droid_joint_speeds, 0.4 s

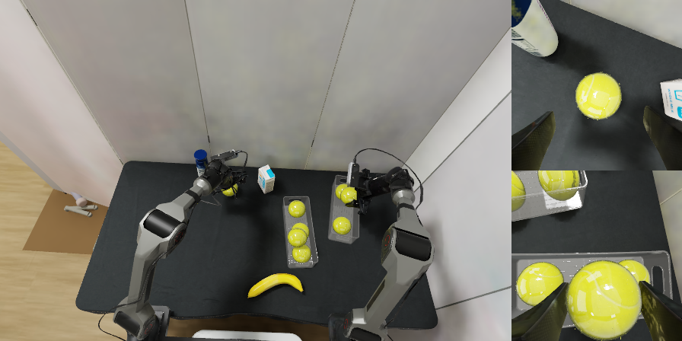R joints -17 114 -90 27 63 -109, 436 -344 129, 24 37 -90, 97 -18 18, 64. L joints -26 127 -102 11 49 -52, 483 108 96, 36 -2 -93, 32 -94 15, 92. Camera -91 0 1060, 55 0 -83, 4 -100 2

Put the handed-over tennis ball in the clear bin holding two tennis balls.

[0.04, 0.34, -0.25, -0.14, 0.19, 0.21, 0.51, 0.01, 0.21, -0.03, 0.03, -0.18, -0.03, 0.07]
